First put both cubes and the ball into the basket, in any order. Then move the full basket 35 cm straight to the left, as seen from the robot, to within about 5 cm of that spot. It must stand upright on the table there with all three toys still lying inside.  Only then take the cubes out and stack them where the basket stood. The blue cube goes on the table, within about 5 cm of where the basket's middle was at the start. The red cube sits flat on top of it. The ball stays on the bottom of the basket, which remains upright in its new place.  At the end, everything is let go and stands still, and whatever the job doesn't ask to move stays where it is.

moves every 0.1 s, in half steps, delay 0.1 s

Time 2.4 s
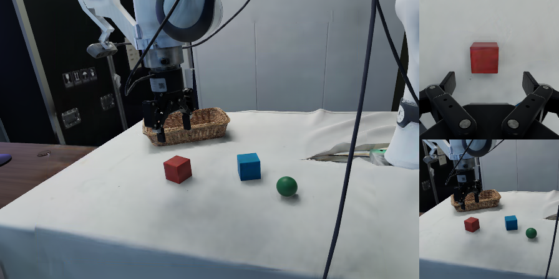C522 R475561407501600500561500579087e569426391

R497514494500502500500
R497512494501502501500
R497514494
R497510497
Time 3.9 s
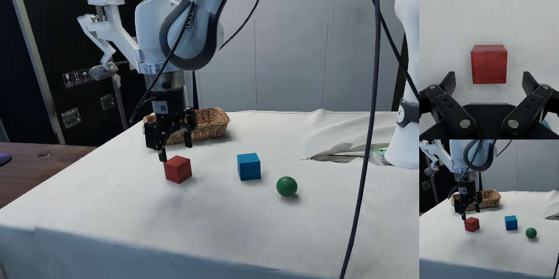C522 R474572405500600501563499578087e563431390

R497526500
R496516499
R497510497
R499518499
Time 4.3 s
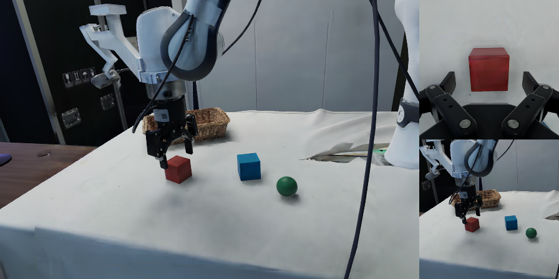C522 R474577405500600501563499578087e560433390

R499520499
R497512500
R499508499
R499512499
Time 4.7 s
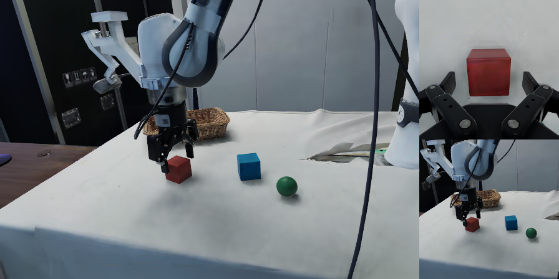C522 R474580405500600501563499578087e559435390

R499514499
R497510500499502501460
R496504499497502500460
R499500499497500500460
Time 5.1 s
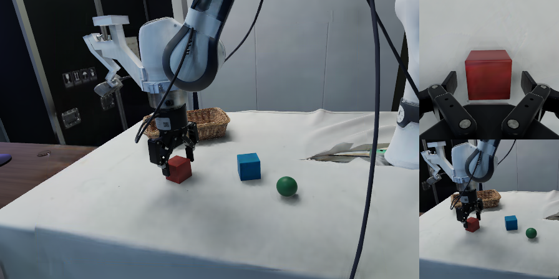C522 R474582405500600501563499578079e558436390

R500502497499500499460
R499502499500500500460
R499502499500500500460
R499502499500500500460
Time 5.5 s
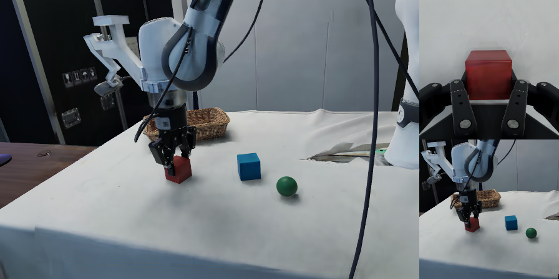C522 R474582405500600500563500578050e558436391

R500502500500500500460
R500502500500500500460
R499474501
R499448504
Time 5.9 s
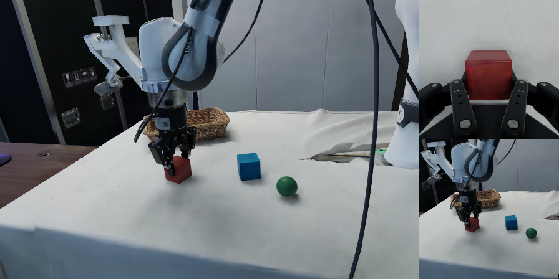C522 R474581405500600500563500578050e558435391

R497428519500494500490
R497430533500486500490
R495454553500482500490
R490466561501482499490
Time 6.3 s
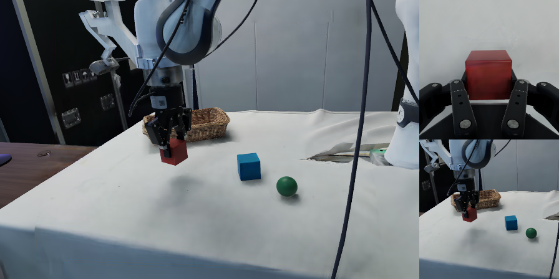C522 R473569409499600500558500582050e564431392

R488472564500482497490
R486474563499482499490
R486482566500480500490
R485488567500480500490
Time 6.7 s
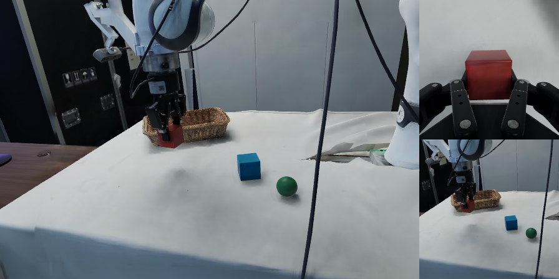C522 R470564423500600500546500589050e564431397

R485490564500478500490
R483490566499478499490
R485490570500478500490
R485490570500478500490
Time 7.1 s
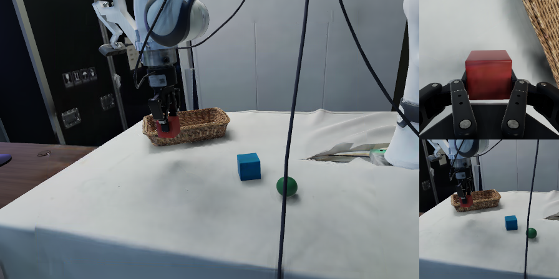C522 R467562437500600500532500595050e562433402

R483488566500478500490
R486488566500478497490
R483488569500478497490
R483490569500478500490
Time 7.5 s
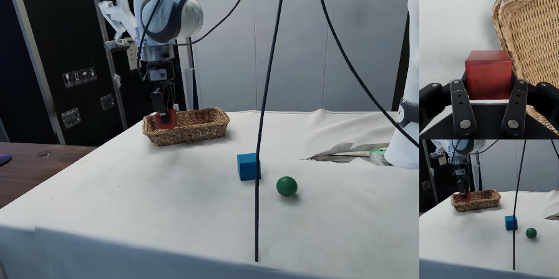C522 R464560451500600500516500599050e559437408

R485494567500480500490
R486494569500480500490
R485502567499480499490
R482508567500480500490
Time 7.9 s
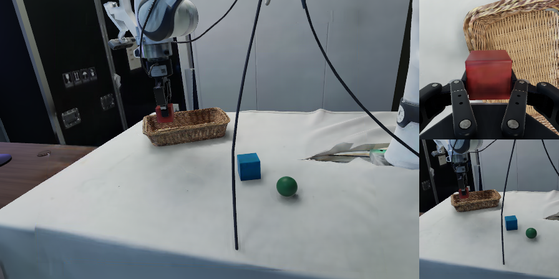C522 R461560464500600500501500600050e556443414

R486524563500482500490
R487534556500482500490
R492544539499486499490
R493542526501490499490
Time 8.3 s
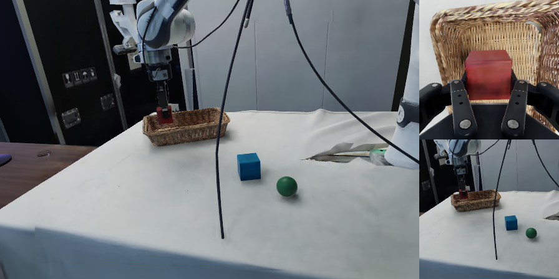C522 R458566476500600500488500599050e553451420

R495534514501492499490
R495524509
R499520507
R502518507
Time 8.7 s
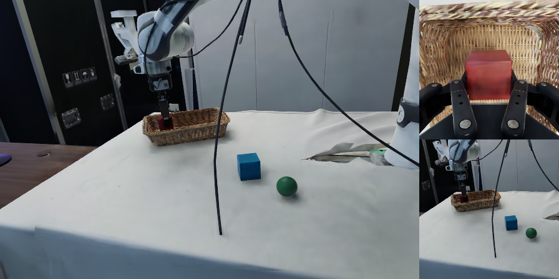C522 R457574479501600500483500599050e550457423

R500514503
R499510501
R497508503
R499510504
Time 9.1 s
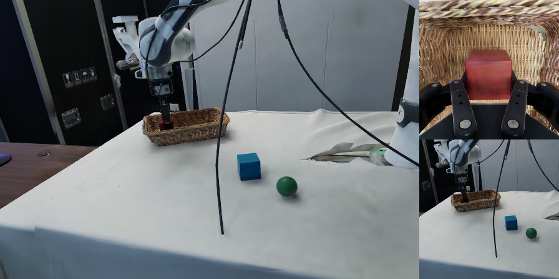C522 R457578479501600500483500599050e549459424

R500512503
R500506503
R500500503500500500537
R500500503500500500537
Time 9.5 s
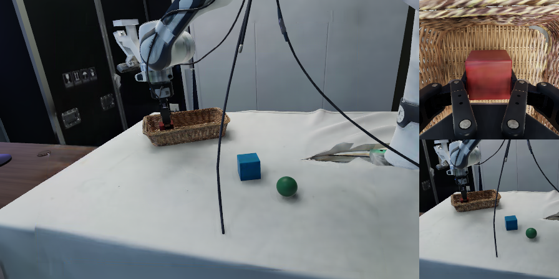C522 R457580479501600500483500599050e549461424

R500498503500500500537
R500498503500500500530
R500496503499500501521
R501496501500500500512
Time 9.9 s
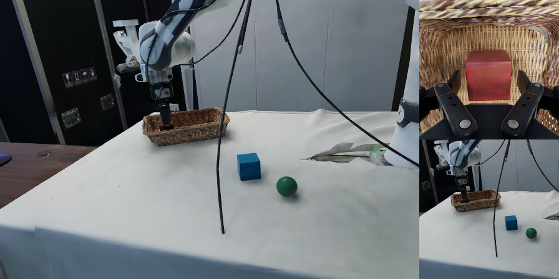C522 R457580479501600500483500599080e549461424

hold
hold
hold
hold
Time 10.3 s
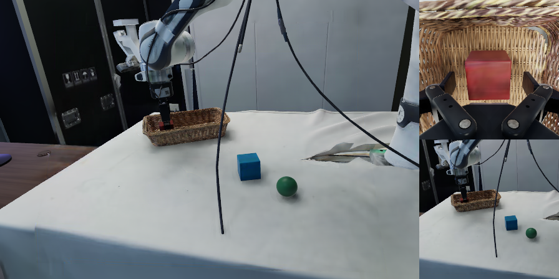C522 R457580479500600500483500599087e549461424

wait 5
R501474499
R501448499
R513432485
R524440471500502500500
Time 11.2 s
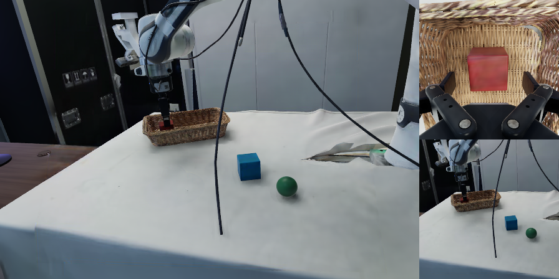C522 R457573479500600500483500599087e551457423

R535464456
R539474451501502501500
R543482450
R543486450500504500500
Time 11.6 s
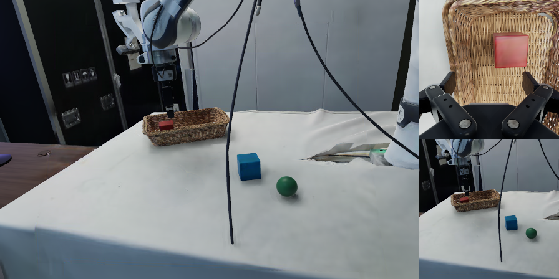C522 R464564470500600500484500599087e557445418

R543492447
R543496447
R543498447501502501500
R544498448
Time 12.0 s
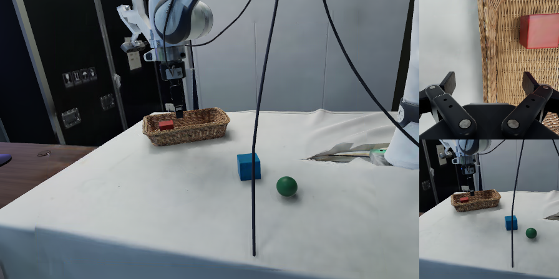C522 R473563459501600500486500599087e563436412

R543498447501504501500
R543498447
R543498447
R544500448500502500500
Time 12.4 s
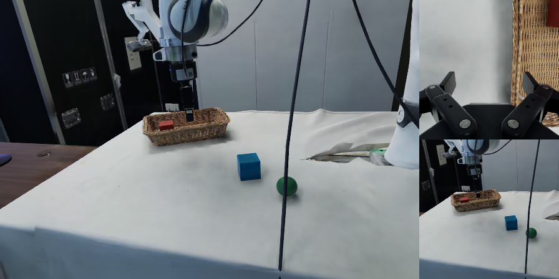C522 R482562448500600500488500599087e570429407

R543498447
R541498448500504500500
R541498446
R543498447501504501500
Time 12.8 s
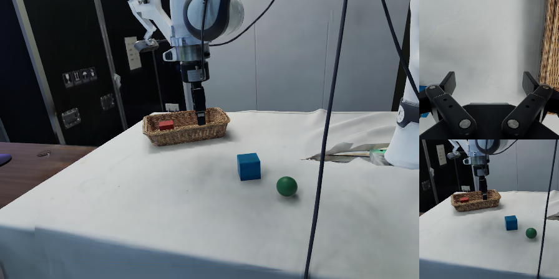C522 R491562437501600500490500600087e576424402

R543498447
R543498447
R541498446500502500500
R540498447
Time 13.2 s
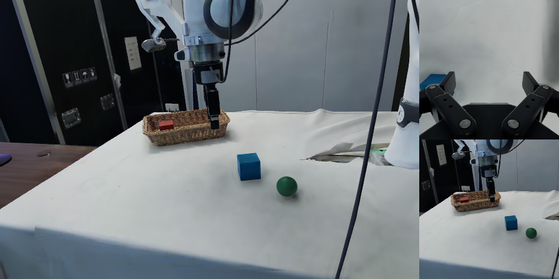C522 R500562426501600500492500600087e584419398

R541498448499504501500
R540500450
R525500469
R517504472
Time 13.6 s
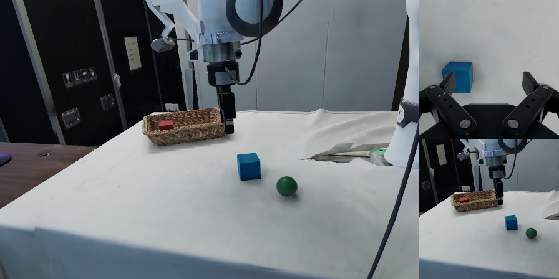C522 R508562415500600500493500600087e591417394

R517506475
R524508468500502500500
R514502475
R509502484
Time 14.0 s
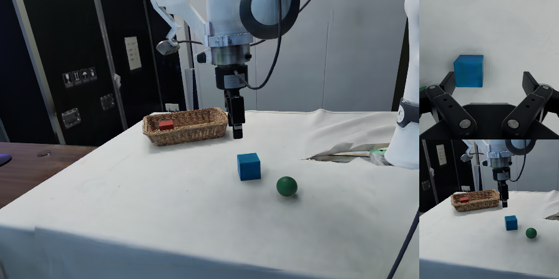C522 R512563410500600500494500600087e593416393

R507506490
R509508487
R506506487
R507504490
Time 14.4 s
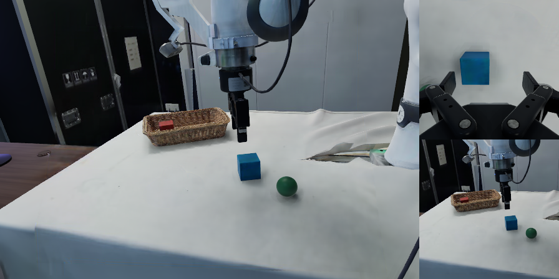C522 R514564407500600500494500600087e594416392

R507506490
R507506490
R502504491
hold
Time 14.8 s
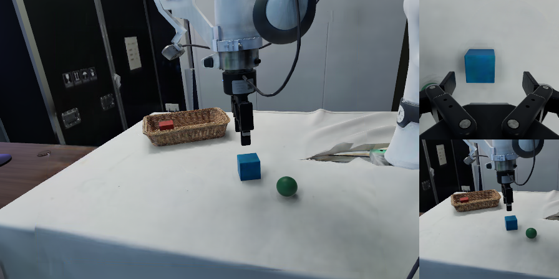C522 R516565405500600500494500600087e594415392

hold
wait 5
R509518490
R517538478
R515534481
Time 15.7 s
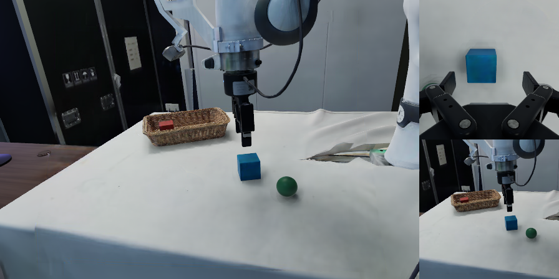C522 R517567404500600500495500600087e594416392

R505532488
R500528497
R504538496
R501536496
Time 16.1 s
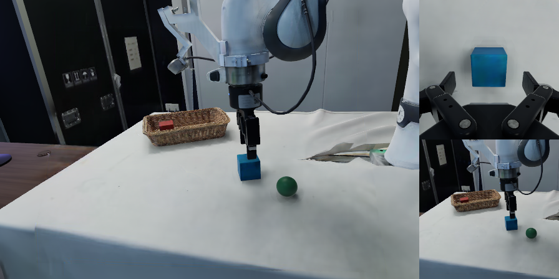C522 R519574402500600500495500600087e588417392

R499522499
R497516500
R500516500
R500512500
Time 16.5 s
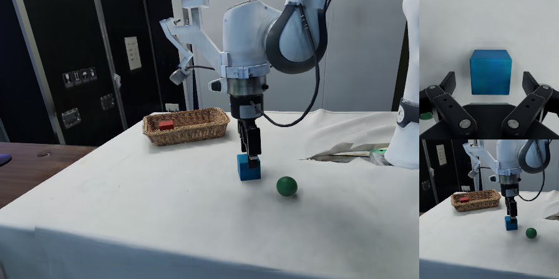C522 R519578401500600500495500600087e583419393

R500512500
R499512501
R499514501
R497510500500502500460
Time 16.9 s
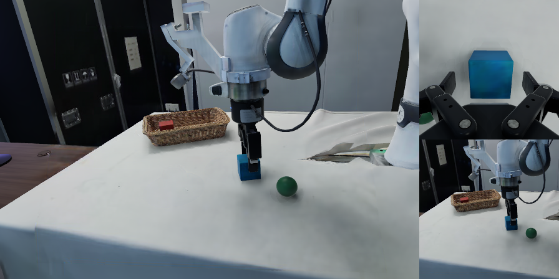C522 R519581401500600500495500600087e580420394

R499504499500500500460
R499502499500500500460
R500502500500500500460
R500502500500500500460
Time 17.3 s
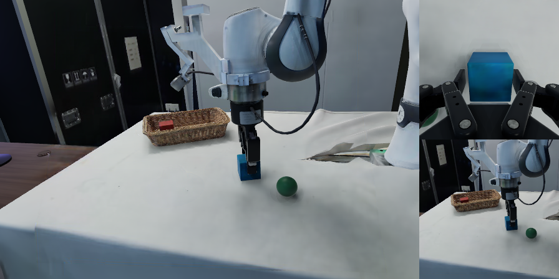C522 R519581401500600500495500600060e579421394

R500502500500500500460
R500502500500500500460
R500502500500500500460
R499478504500500500460
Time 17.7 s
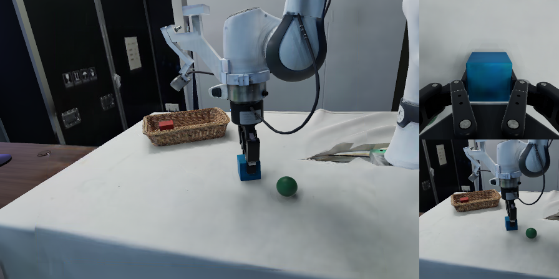C522 R519581401500600500495500600050e580421394

R498452509
R493436526
R491442540500498500490
R486464554
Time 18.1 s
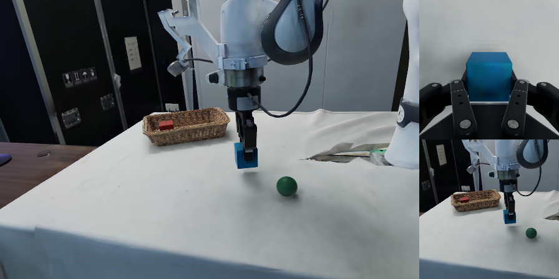C522 R517573405500600500495500600050e587418393

R482474559501498499490
R479476559500496497490
R480480560
R480486563
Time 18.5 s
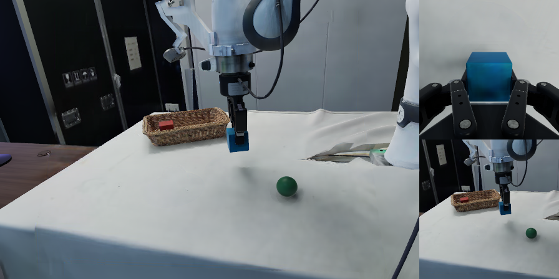C522 R513567416500600500493500600050e589417395

R479488565500498500490
R477488561
R477488561499496499490
R479488562
